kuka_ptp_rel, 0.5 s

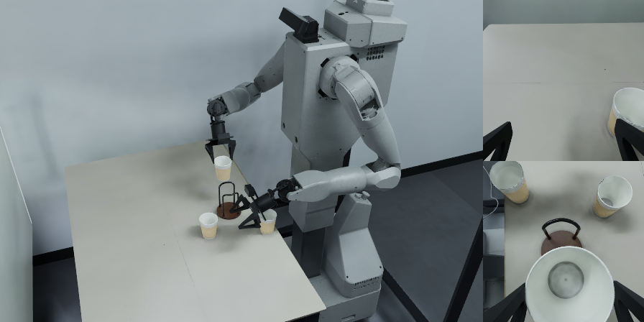R joints -19 -40 37 123 12 -54 72, 416 -30 228, 5 56 -83, 100 -7 2, 72. L joints -30 3 3 -125 3 26 0, 452 251 157, 93 2 -36, 1 -100 -2, 89. Camera 882 1502 1317, -28 -78 -56, -94 34 0

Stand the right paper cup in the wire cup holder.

R: PTP_REL {A1 6.08, A2 10.44, A3 -0.94, A4 -1.98, A5 16.08, A6 2.58, A7 3.47}
R: GRIP(70.3)
